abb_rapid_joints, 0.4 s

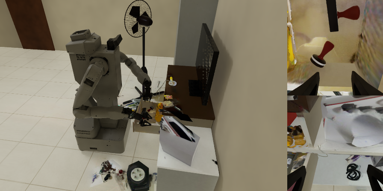R joints 31 -3 -4 126 -3 -25 0, 448 -257 536, 94 -2 -35, -2 -100 1, 89. L joints 26 53 -60 -115 -24 51 72, 385 164 443, -2 -9 -100, -100 3 2, 45. Camera 520 -1475 1641, -9 82 -56, 99 11 0
T_ROB_R: MoveAbsJ [30.6,-2.8,-3.5,125.7,-3.2,-25.4,0.2], vmax, fine, tool0;
T_ROB_R: g_MoveTo 89.3;
T_ROB_L: MoveAbsJ [26.2,53.3,-60.4,-115.2,-24.1,51.1,71.6], vmax, fine, tool0;
T_ROB_L: g_MoveTo 44.7;

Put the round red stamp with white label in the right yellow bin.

T_ROB_L: MoveAbsJ [34.0,50.3,-68.8,-113.6,-32.9,48.1,81.0], vmax, fine, tool0;
T_ROB_L: g_MoveTo 45.8;
